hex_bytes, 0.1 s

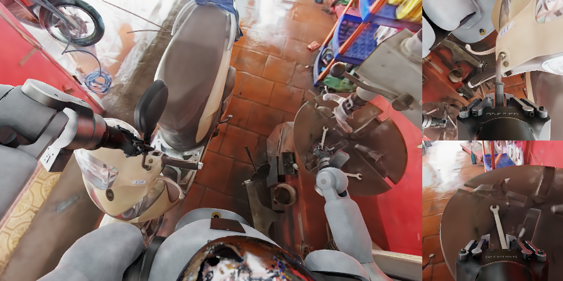R 527 915 330, 37 64 68, 85 6 -52, 31. L -177 558 196, 35 92 16, -72 16 67, 19. Camera 962, 0 93 36, 100 0 0

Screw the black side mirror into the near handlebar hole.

800800800800800800AEB80580380B800800800FFF
